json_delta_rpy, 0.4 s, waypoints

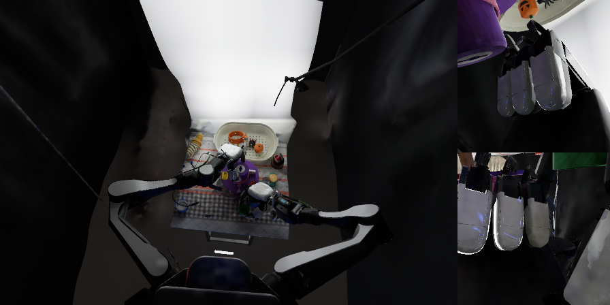R 293 -73 63, -40 76 -50, -88 -47 0, 46, tips 35 107 72, 37 36 78, 22 74 7, 37 72 -7, 50 71 -23. L 448 -42 125, -14 -63 -76, 98 -21 0, 70, tips 21 -119 81, 21 -23 83, 19 -76 9, 34 -74 0, 49 -77 -18. Camera -94 -8 1162, 52 1 -86, 4 -100 1

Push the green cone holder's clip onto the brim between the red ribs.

{"right": {"position": {"x": 6.9, "y": -6.7, "z": 8.1}, "rotation": {"roll": -0.3, "pitch": -0.2, "yaw": -0.1}, "grip": 0.00}, "left": {"position": {"x": 0.0, "y": 0.7, "z": 0.1}, "rotation": {"roll": 0.0, "pitch": -0.1, "yaw": -0.4}, "grip": 0.27, "index": {"index_x": 0.0, "index_y": -0.1, "index_z": 0.0}}}
